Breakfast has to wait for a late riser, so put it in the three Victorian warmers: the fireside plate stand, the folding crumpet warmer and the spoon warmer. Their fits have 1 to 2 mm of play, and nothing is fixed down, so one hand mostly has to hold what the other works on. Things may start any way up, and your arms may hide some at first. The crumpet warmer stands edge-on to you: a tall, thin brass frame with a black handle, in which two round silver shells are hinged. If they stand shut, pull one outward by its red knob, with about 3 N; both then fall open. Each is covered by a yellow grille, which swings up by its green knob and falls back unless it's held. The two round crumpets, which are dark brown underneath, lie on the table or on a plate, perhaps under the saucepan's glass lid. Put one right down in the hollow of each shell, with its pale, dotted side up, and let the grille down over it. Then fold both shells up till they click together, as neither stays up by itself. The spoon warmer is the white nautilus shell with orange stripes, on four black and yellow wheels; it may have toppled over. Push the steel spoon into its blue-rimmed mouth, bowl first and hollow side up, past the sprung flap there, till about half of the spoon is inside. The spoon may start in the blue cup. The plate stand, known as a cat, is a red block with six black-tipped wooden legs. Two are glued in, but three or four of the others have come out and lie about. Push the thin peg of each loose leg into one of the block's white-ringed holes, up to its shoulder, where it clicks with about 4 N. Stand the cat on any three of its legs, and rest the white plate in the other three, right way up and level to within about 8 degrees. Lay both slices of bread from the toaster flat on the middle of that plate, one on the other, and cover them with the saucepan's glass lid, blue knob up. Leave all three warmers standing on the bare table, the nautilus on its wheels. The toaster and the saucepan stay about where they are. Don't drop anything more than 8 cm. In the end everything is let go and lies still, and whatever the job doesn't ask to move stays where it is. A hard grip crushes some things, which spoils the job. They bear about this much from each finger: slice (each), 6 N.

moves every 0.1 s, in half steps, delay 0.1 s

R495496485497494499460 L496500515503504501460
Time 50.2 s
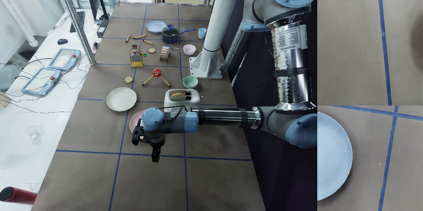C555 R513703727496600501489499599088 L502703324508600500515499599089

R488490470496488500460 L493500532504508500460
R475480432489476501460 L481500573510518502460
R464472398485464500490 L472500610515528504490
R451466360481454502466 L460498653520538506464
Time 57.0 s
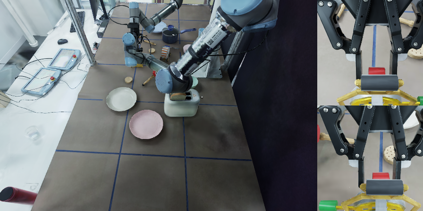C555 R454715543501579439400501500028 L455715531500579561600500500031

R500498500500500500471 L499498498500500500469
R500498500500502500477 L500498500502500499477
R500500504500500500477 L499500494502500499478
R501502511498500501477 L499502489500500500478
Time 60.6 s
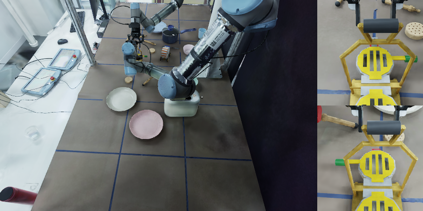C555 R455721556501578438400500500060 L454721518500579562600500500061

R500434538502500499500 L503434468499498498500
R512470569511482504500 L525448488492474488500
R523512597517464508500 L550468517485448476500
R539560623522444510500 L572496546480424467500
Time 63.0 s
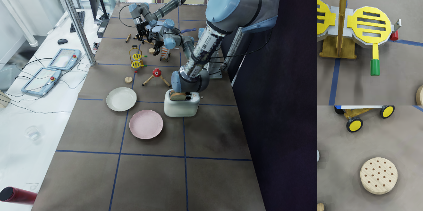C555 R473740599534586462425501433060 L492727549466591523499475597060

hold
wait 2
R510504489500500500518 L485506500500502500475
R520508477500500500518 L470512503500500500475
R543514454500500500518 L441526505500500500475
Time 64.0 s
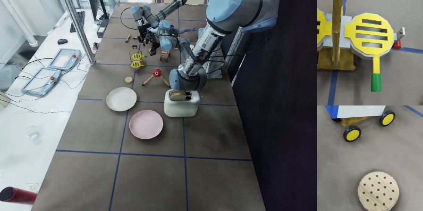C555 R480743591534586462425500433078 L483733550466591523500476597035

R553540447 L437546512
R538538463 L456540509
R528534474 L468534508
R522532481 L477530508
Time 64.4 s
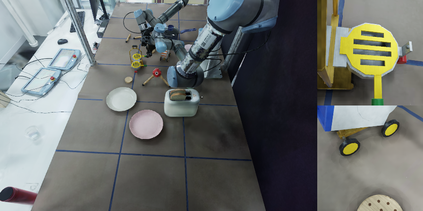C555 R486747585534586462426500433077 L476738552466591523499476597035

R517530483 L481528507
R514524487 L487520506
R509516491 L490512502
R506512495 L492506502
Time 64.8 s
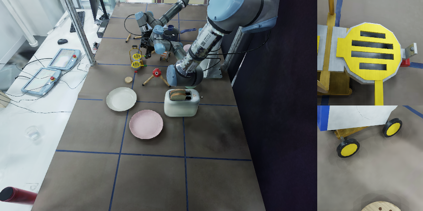C555 R488750584534586462426500433077 L474741552466591523499476597035

R505508496 L494502501
R505506496 L494500501
R505504496 L496498500
R504502498 L496498500
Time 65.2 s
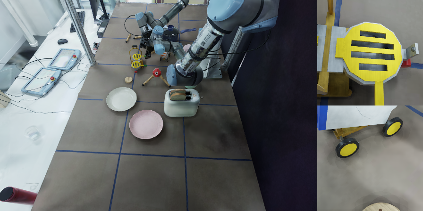C555 R488750583534586462426500433077 L474742553466591523499476597035

hold
hold
hold
hold
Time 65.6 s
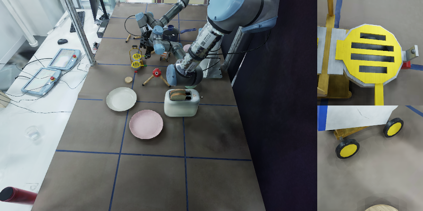C555 R488751583534586462426500433077 L473741553466591523499476597035

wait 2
R500500500500500500460 L503500501500500500465
R500500500500500500460 L503500501500500500465
R500500500500500500460 L503500501500500500465
hold
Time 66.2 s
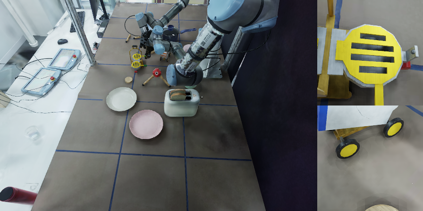C555 R488751583534586462426500433064 L473741553466591523499476597024

R500500500500500500460 L500500500500500500476
R500500500500500500460 L501500502500500500484
R500484500500500500460 L500496500500500500484
R500466500500500500460 L500490500500500500484
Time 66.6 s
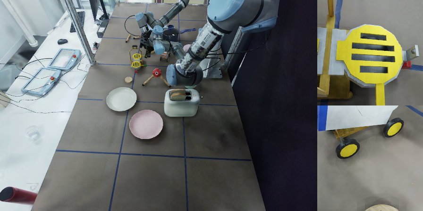C555 R488751583535586462426500433062 L473741552466591522499476597016

R496432500500504500490 L501474497
R488400499 L500462496
R446382483503532501490 L500452487
R403374468506558504490 L498446477
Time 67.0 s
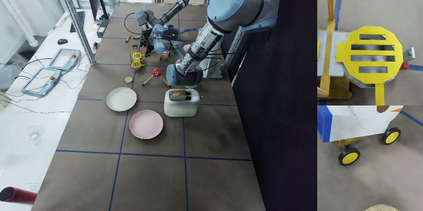C555 R488742583534586462425500434062 L474738553466591523499475597016

R364370453506582504490 L497448466
R336368441504598505490 L497450460
R323372432499604503490 L497458455
R320374429494608501490 L496464453
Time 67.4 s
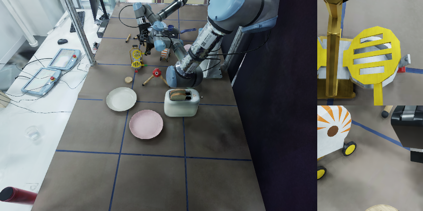C555 R472727577518588455407501463061 L474732550466591523499475597016

R360430413493584499490 L496476462
R401482396493558499490 L496484473
R442530384495534498490 L496492482
R471562375497518499490 L496496491
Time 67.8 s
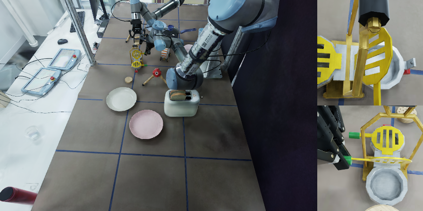C555 R456720566502586450400500496061 L474729546466591523499476597016

R489568386497508499490 L497498493
R495564403 L496498495
R499546432 L496500495
R500530456 L497500497
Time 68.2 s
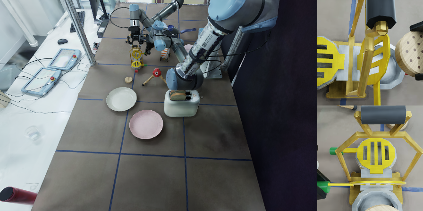C555 R454728554501586449400501499061 L474728545466591523499476597016

R500516476
R500508487
R501504493
R500502496
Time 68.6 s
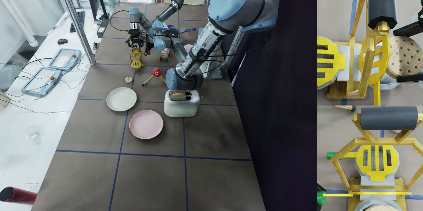C555 R454730551501586449400501499061 L473728545466591523499476597016

hold
hold
hold
hold
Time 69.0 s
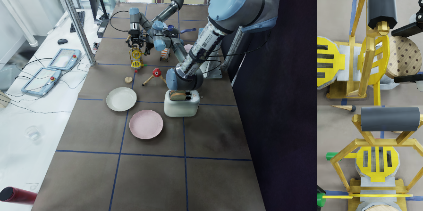C555 R454730551501586449400501499061 L473728545466591523499476597016

hold
R501506497
R502512495
R503520492503500501490
R504526489
R503530488
R501532488
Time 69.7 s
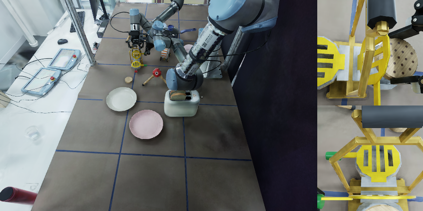C555 R455732550501586449400500499061 L473729545466591523499476597016

R502530490
R501526493
R500522496
R501518497
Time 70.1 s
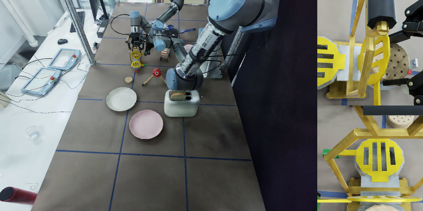C555 R455736548501586450400500499061 L473729545466591522499476597016

R499516498
R499516498
R500512500
R500508500
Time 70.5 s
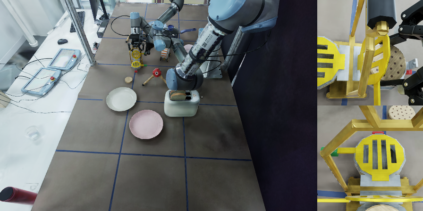C555 R455738548501586450400500499061 L473729545466591522499476597016

R500506500
hold
hold
hold
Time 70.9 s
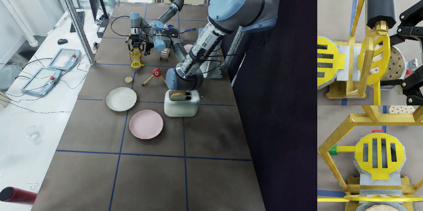C555 R455738548501586450400500499061 L473729545466591522499476597016

hold
hold
R500498500500500500520
R500498500500500500520
R500498500500500500520
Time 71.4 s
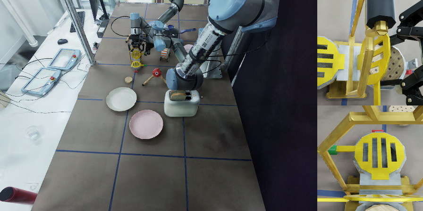C555 R455739548501586450400500499061 L473729545466591522499476597016

R500498500500500500520
R501496502500500500517
R501492506
R499478518
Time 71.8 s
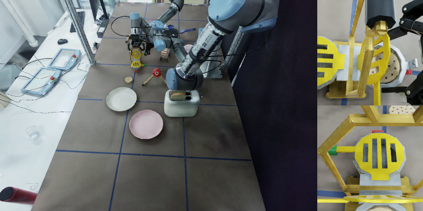C555 R455738548501586449400500499081 L473729545466591522499476597016

R499466531
R496446548
R495432560
R496432559
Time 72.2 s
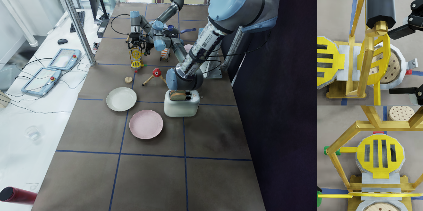C555 R455734551501586449400500499081 L473729545466591522499476597016

R495436555
R497454541
R496470529
R497482517
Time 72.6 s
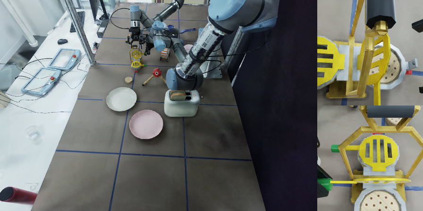C555 R455727557501586449400500499081 L473729545466591522499476597016

R496492511
R497496508
R496498506
R496500506
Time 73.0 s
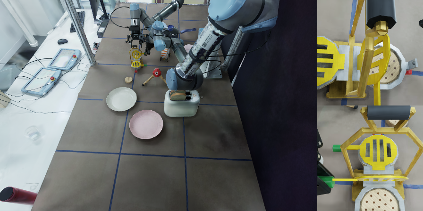C555 R455726558501586449400500499081 L473729545466591523499476597016

R497500503
hold
hold
hold
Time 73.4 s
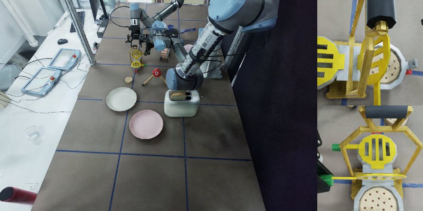C555 R454725558501586450400500499081 L473729545466591523499476597016

hold
L501506511
L501512522
L500526533
L500538542
L501550541
L502560537
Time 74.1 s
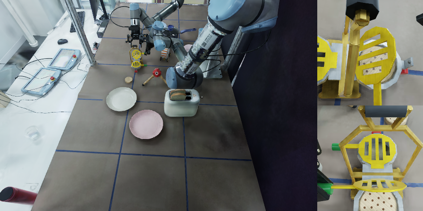C555 R454726558501586450400500499081 L473731549466591523499475597016

L502562528
L502562519
L501546511
L501532506
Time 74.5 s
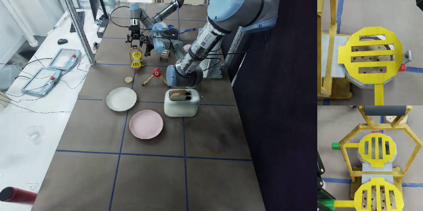C555 R454726558501586450400500499081 L473738552466591523499476597016

L502520504
L501510502
L501506502
hold
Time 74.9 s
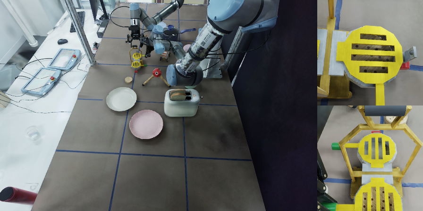C555 R454726558501586450400500499081 L473741553466591523499476597016

hold
hold
hold
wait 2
R500500500500500500460 L500498500500500500524
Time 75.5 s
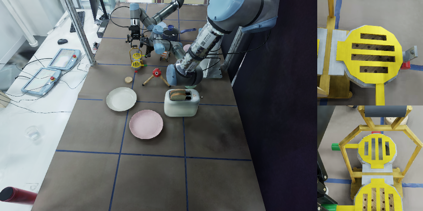C555 R454726558501586450400500499081 L474741553466591522499476597016

R500500500500500500460 L500498500500500500524
R500500500500500500460 L500500500500500500524
L500500500500500500524
R500500500500500500467 L506484495500500500520
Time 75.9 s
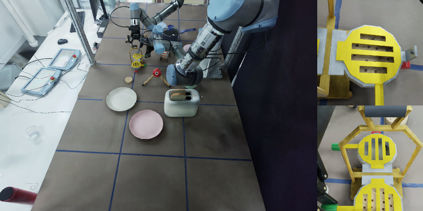C555 R454726558501586450400500499054 L474741553466591523499476597037

R500500500500500500480 L511470490
R500500500500500500493 L521434484500502500500
R500500500500500500493 L528408474498504501500
L521366468496516502500
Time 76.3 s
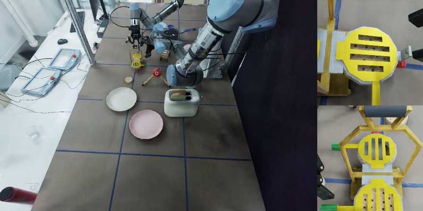C555 R454726558501586450400500499035 L476736553466591523499475597041

L510332465495526504500
L494310454494536505500
L484296446494544507500
R504496498501506497500 L471296428493552508500
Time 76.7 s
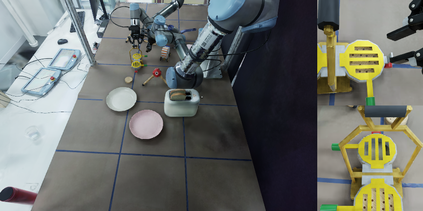C555 R454726558501586450400500499035 L477715549468591525511477597041

R506490495501512497500 L462298414493558510500
R519478484504530494500 L450312391492562510500
R531468477505546491500 L442324375492566512500
R553460458508570488500 L430350354493570514500
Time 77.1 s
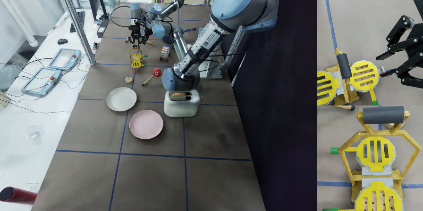C555 R456724557498587450400502506035 L472691539471591530535481592041

R572452440508590483500 L422372336493574514500
R591456425506606480500 L414410319494578516500
R605462412505614478500 L409442308497580517500
R617478404501620478500 L407488305499580516500
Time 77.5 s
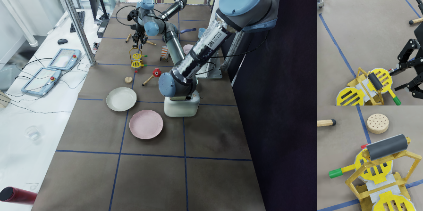C555 R464718548487589456410508543035 L463677520476590536562486577041

R621492400498622477500 L407522303499580518500
R624512401496622478500 L410568310500576515500
R622528402492622477500 L415598317500574515500
R610542409491618480500 L424632335502570514500
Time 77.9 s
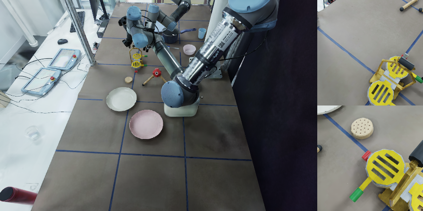C555 R479718536476591465443516581035 L452681498484589543585490552041

R600554416487614482500 L432654349504566514500
R578554435489596485500 L441676368504562514500
R559552451489578490500 L451690384505558511500
R539538469493552494500 L460702404505556511500
